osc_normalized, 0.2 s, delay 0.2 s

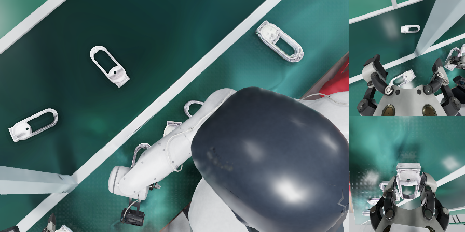R 251 182 50, 0 1 -100, 81 59 1, 61. L 355 452 260, 76 -30 -57, -35 -94 2, 121. Camera 153 111 1370, 13 -13 -98, -68 -73 0

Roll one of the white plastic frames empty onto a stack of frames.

[-0.030, -0.006, 0.033, 0.158, -0.172, 0.207, 0.26, 0.000, 0.000, 0.000, 0.000, 0.000, 0.000, -1.00]
